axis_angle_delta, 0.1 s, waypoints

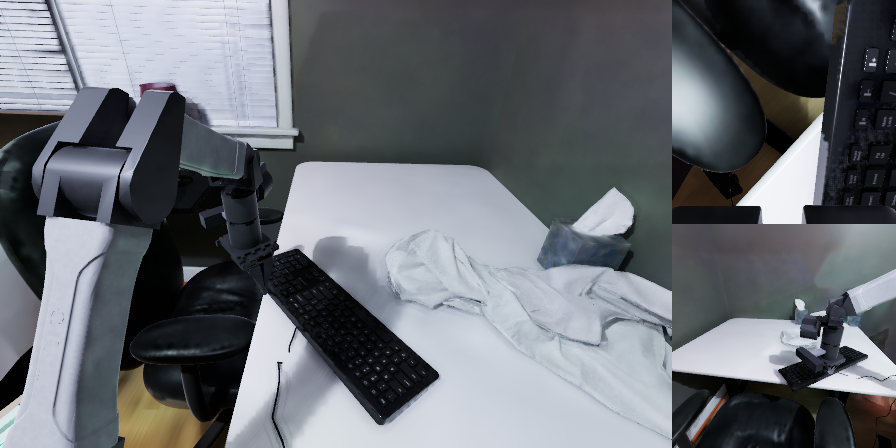R 396 50 65, 4 0 -100, 88 -47 4, 0. Camera -14 -252 507, 80 31 -51, 37 -93 3

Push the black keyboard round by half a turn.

position: -0.6 -0.1 -1.0; rotation: 0.15 0.99 0.07 2.0
